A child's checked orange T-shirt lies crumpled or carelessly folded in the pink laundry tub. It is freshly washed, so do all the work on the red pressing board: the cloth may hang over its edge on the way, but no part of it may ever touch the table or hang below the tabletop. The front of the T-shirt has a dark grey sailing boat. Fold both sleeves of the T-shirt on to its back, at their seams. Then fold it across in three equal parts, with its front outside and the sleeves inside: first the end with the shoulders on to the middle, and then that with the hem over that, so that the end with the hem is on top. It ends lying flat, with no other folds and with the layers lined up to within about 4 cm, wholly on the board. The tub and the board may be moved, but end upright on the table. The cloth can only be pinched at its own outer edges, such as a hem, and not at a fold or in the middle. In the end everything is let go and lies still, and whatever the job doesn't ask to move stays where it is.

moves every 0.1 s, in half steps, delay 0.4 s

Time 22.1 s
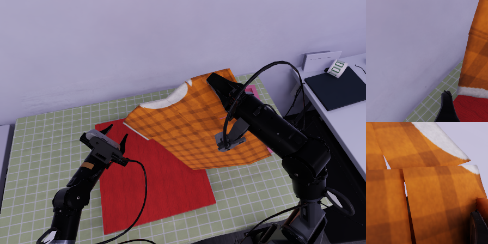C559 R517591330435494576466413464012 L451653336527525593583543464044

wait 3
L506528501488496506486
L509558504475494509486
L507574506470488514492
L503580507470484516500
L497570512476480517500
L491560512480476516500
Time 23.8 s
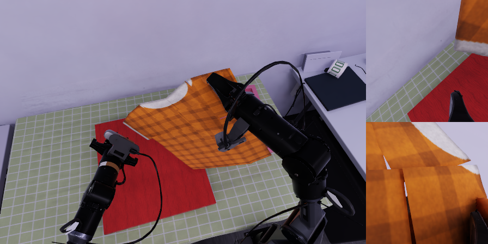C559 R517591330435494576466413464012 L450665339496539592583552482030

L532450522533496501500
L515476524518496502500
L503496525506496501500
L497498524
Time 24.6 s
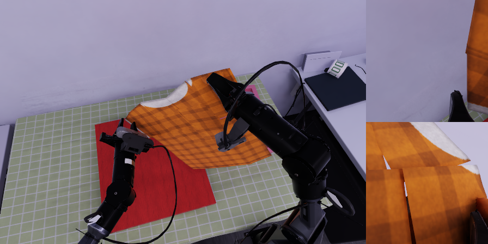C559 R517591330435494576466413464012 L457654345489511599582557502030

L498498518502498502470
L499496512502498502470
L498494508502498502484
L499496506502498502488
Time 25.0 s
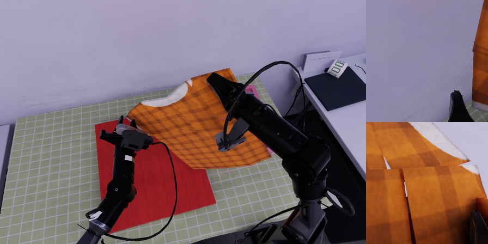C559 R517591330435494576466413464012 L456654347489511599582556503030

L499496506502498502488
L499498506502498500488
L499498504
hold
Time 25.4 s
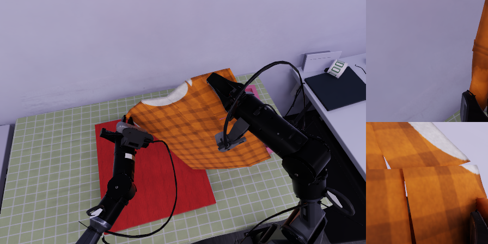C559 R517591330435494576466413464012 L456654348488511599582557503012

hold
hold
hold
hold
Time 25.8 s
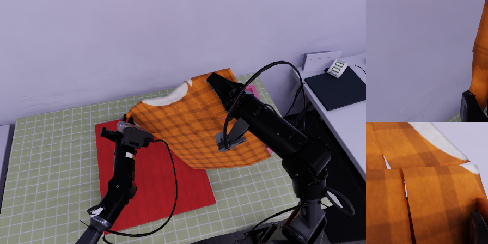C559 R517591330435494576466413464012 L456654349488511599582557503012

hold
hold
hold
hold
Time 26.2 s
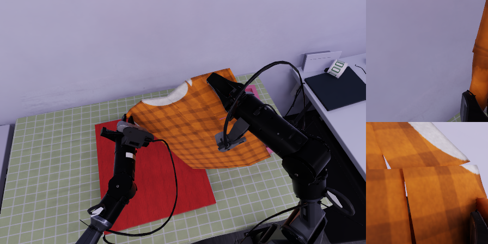C559 R517591330435494576466413464012 L456653349488510599582557504012

R502504500494500507490 L491490496499498506490
R504508501487498513490 L481478492497496512490
R510520502475498521490 L467458482496492526490
R514532503465496527490 L454442475496490534490
R517544506454496533490 L446424467497488542490
R517552508449496538490 L443416463497488549490
R514562509441494542490 L446410459497488557490
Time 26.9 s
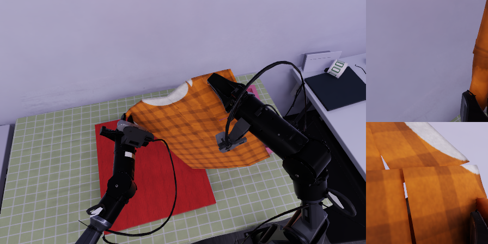C559 R518592330435494576471409469012 L455651348487511599578562504012

R510570512437492543490 L448406458497488561490
R503580515430490546490 L457398455498488565490
R497588514426488547490 L461392452497488567490
R487594513424484546490 L472390451499490569490
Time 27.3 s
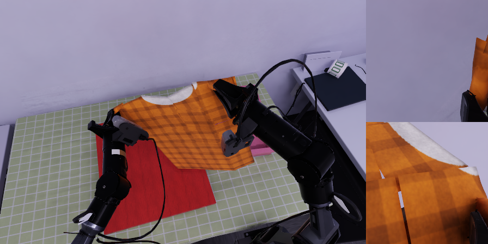C559 R522599331435502576491401495012 L448638344478507597558581507012

R478600514424480546490 L483388449498492571490
R466602513424472545490 L497392450499494569490
R460602512426468545490 L506396454501494570490
R453594508433462542490 L517408461500496566490
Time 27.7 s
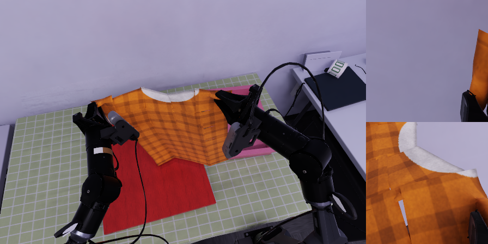C559 R523612334430514570516407533012 L442621338470498595524597509012

R447592507438460539490 L524418466500498566490
R441586507447458535490 L530428468501498562490
R437582506451458534490 L532434468502500556490
R444566504463462529490 L530450474502500548490
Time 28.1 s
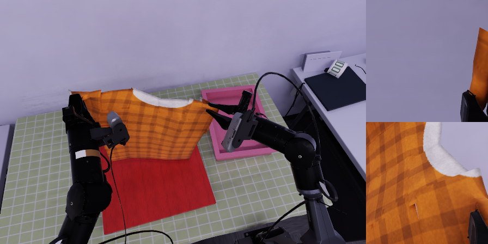C559 R518627336417518553530435569012 L442603331471486595486599510012

R449554499472466526490 L527460479501500539490
R461536493482472518490 L522474486500502529490
R470526489488478516490 L517482489499502522490
R482518490494484509490 L513490495499502514490
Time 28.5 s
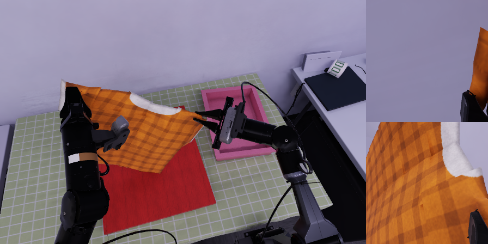C559 R510640338406512532526462589012 L447592326476477594457590511012

R489514487497488505490 L513496499501502506490
R492512490498490502490 L512500501
R492512490498490502490 L510500500
R492512490498490500490 L510500500
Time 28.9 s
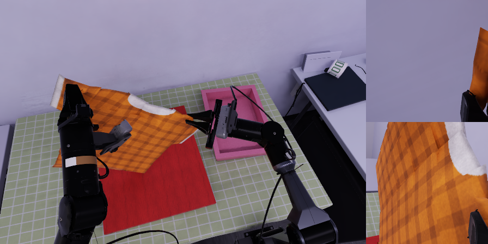C559 R505644339403505524522472593012 L449589324479474594445583510012

R492512490498492500490 L510502500
R494510492498494500490 L508502502
R497506495 L504500501
L502496498
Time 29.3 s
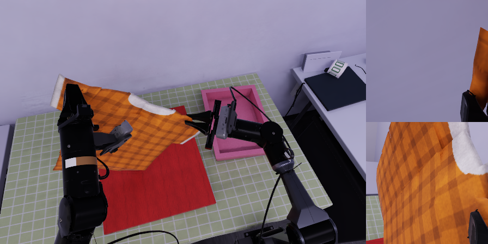C559 R505644339403504523521472594012 L449589323479474594445583511012

L502496498
L500496498
L500496498
hold
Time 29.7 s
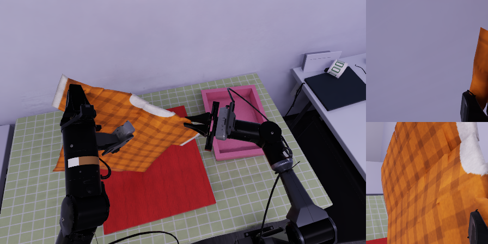C559 R504645338402505520518472594012 L450589324480475595445583510012

hold
hold
hold
hold
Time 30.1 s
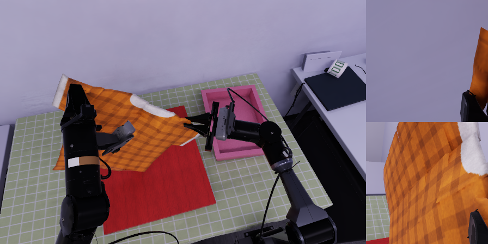C559 R504645338402505520518472594012 L450589324480474595444582511012

R500500500500500500528
R498500500500500500528
R506502499498512491526
R513502499494526482509
R526504496491546475500
R536502494492560474500
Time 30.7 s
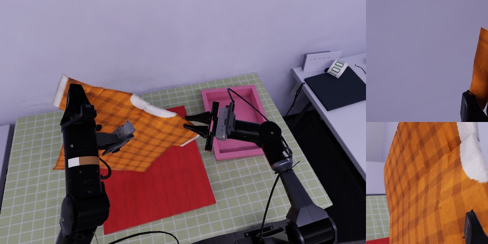C559 R504645338402505520518473594036 L450589324480474595444582511011

R541504493494560480500
R542508495497558487500
R540514497501550494500
R536514496504542499500
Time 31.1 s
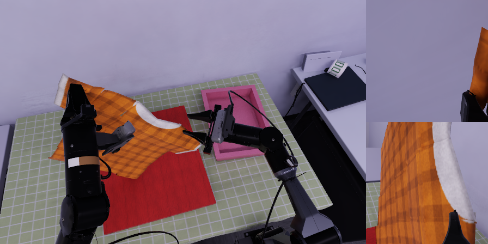C559 R506647336408518536531473591044 L450589324480474595444582511011

R528514492506532501500
R523512491508526502500
R516514491507522497500
R512512492505518495500
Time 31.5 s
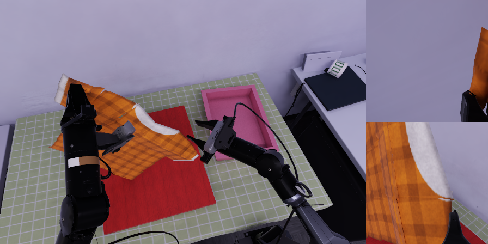C559 R511651333423527558552472581044 L450589324480474595444582511011

R507512495502518492500
R503514495500520490500
R500520498499526485500
R497522505502530482500
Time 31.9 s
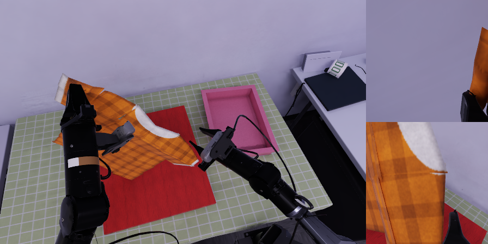C559 R513657331433531567560470574044 L450589324480474595444582511011

R495520511510540484500
R493516515518546484500
R495506515527548490500
R496500518534546493500
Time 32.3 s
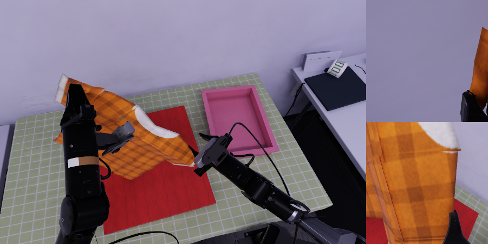C559 R512662329444538574565465568044 L450589324480474595444582511011

R497492514533536497500
R500492510531526499500
R501490506520514500500
R503488505512506503500
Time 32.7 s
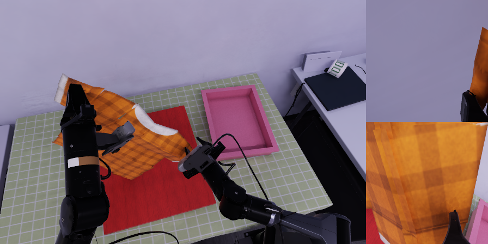C559 R509667330467534588574452546044 L450589324480474595444582511011

R502486502508502502500
R500488500506502501500
R500488500506502501500
R500488502506500501500
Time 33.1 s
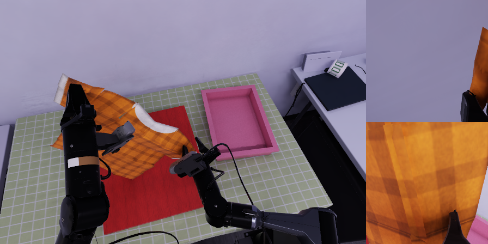C559 R509668331477525594578447534044 L450589324480474595444582511011

R500488502
R500492502
R500496500
hold
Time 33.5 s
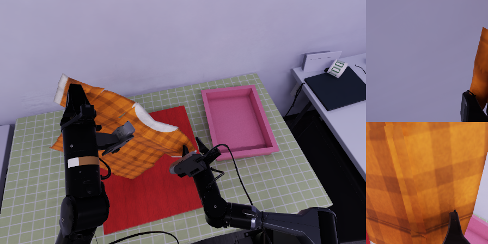C559 R509667331477524594578446532044 L450589324480474595444582511011

hold
hold
hold
hold
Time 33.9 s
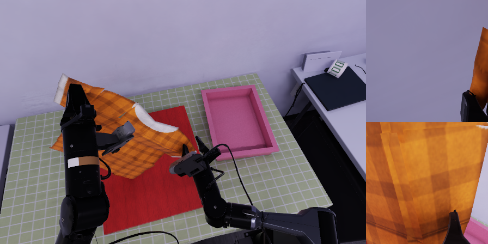C559 R509667331477522595578446532044 L450589324480474595444582511011

hold
hold
hold
hold
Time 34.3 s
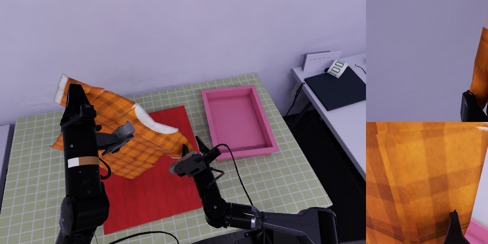C559 R509667331477522595578446532044 L450589324480474595444582511011

hold
hold
hold
hold
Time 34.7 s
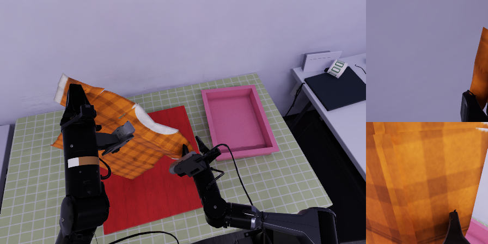C559 R509667331477522595578446532044 L450589324480474595444582511011

R494506501497500503500 L496500501
R485514501496500507500 L489500502500496500490
R476524499493500513500 L479500503500494500490
R466536498488500516500 L469500503500490500490
R459544499488500516500 L458500505500486500490
R457546499486500517500 L452500504500486500490
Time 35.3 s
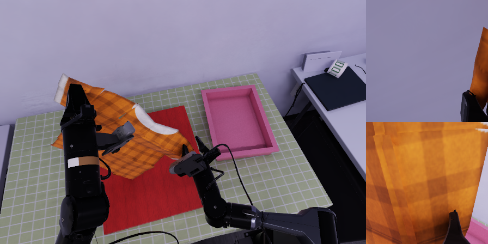C559 R508667331477522595579448532044 L450589324480474595444582511011

R470534497489500512500 L465500502500490500490
R474530496491500512500 L469500501500490500490
R476528497491500512500 L473498502500492500490
R474530496490500510500 L473498502500492500490
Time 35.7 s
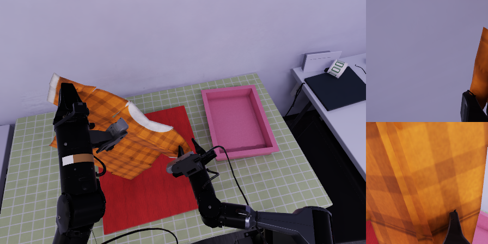C559 R503672331474525593584457534044 L444589325474474593444582507011

R478526497492500506500 L479498501500494500490
R482524498493500505500 L484498500500494498490
R484522498493502505500 L484498500
R482524498492502506500 L484498500502494498490
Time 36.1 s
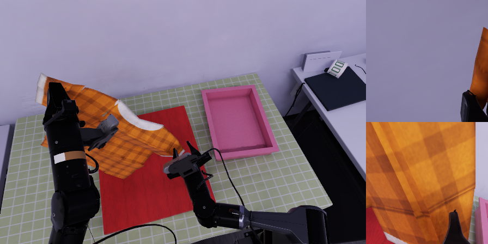C559 R500675330473527592587465536044 L439589325469474592443582504011

R482522498492502506500 L484498500
R484520496494500507500 L487498501
R486516497495500505500 L487498501500496500490
R488514497 L492500500
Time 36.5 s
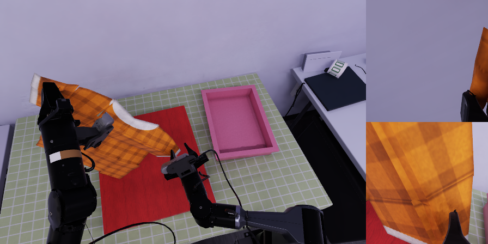C559 R498678330472529592588468536044 L436589325467474591443582502011

R490512498 L496500501
R492510498
R494510499
R494508499
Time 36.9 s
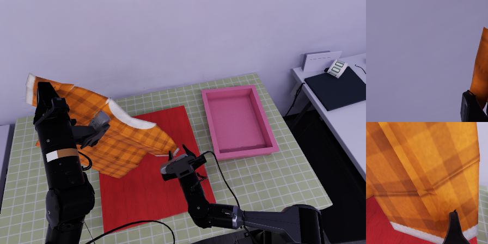C559 R497679330471530591589473537044 L434589326465474590443582502011

R494508499
R494508499
R496504499
hold
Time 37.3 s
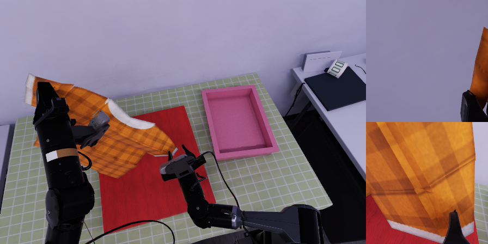C559 R497680330471530591589473537044 L434589326465474590443582501011

hold
hold
hold
hold
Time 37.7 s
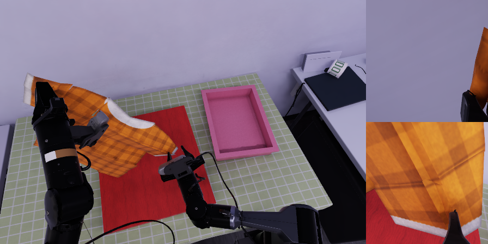C559 R496681330472531591589472537044 L434588325465474590443582502011

hold
hold
hold
hold
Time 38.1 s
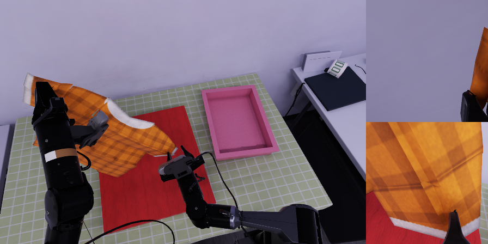C559 R496681330471531591589472537044 L434589325465474590443582502011

hold
hold
hold
hold
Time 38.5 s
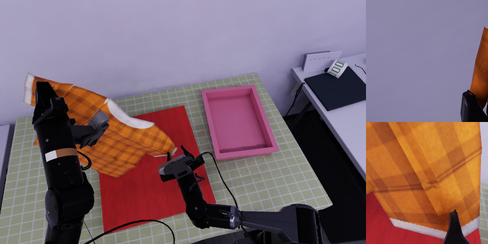C559 R496681330472531591589472537044 L434589326465474590443582501011

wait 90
R494510507492490500488
R491520514486480499488
R484524517479464503494
R482522516475454509500
R484506509480452516500
R484490500487456520500
R489480493494466517500
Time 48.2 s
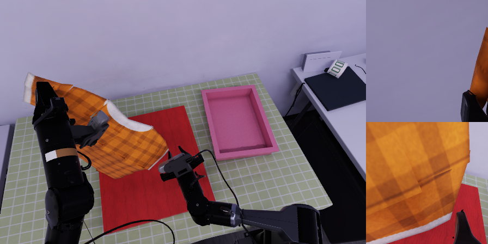C559 R495683332465536586586475545033 L434589326465474590443582501011

R492478492497476514500
R497484493500486508500
R501490494501492506500
R503494497501496504500
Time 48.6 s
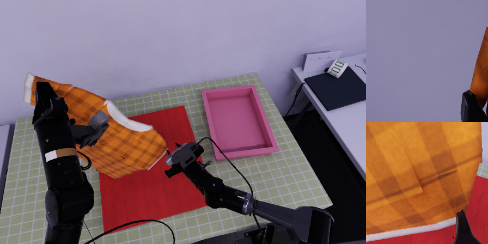C559 R493684334444541572575488565033 L434589326465474590443582501011

R503494497
R502492498
R503492497
R502494498
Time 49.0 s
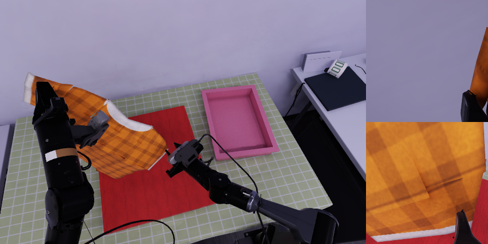C559 R492683333439540568572491569033 L434589326465474590443582501011

R502496498
hold
hold
hold
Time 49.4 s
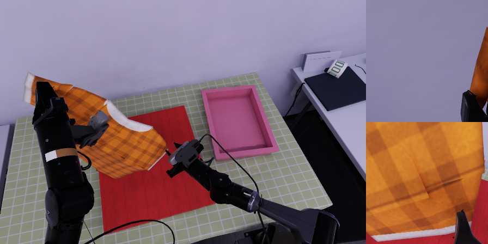C559 R492683333438539568571491570033 L434589326465474590443582501011

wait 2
R494508501502506500500
R489518502502514500500
R483516502507518504500
R477516501509518506500
R479514510507514506500
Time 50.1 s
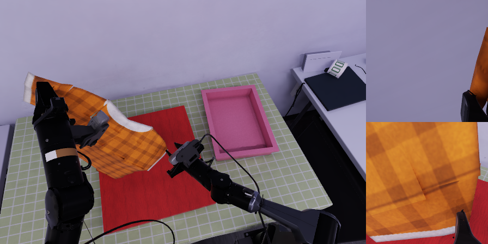C559 R493682333438538569571491569033 L434589326465474590443582501011

R482512514503508503500
R486514517
R488510518
R490504516
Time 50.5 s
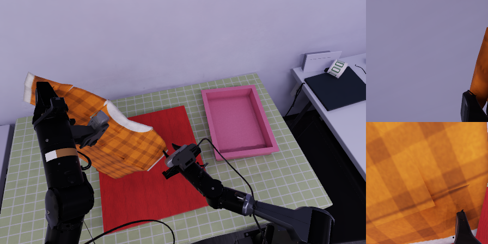C559 R489683333441532574577492564033 L434589326465474590443582501011

R488504516
R486506515
R486506517
R489506514502502498468
